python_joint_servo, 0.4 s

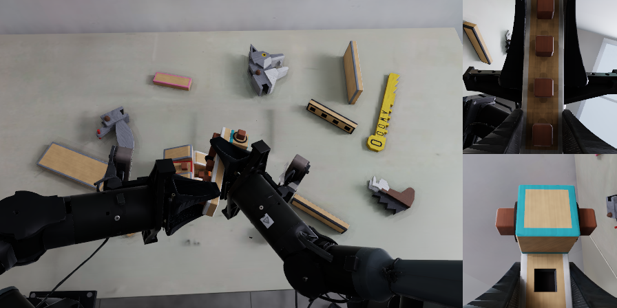R joints 71 87 -29 44 -54 88, 240 6 235, 81 58 -10, -30 26 -92, 31. L joints -38 60 -31 -89 33 -1, 155 23 268, 27 -90 -35, 30 -27 92, 31. Camera 4 0 717, 44 -3 -90, -2 -100 2
right.servo_j([1.234, 1.520, -0.502, 0.766, -0.944, 1.542])
right.gripper.move(0.031)
left.servo_j([-0.664, 1.052, -0.535, -1.555, 0.583, -0.013])
left.gripper.move(0.031)

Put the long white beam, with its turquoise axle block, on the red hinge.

right.servo_j([1.234, 1.516, -0.504, 0.769, -0.940, 1.539])
right.gripper.move(0.042)
left.servo_j([-0.666, 1.054, -0.529, -1.557, 0.583, -0.018])
left.gripper.move(0.000)
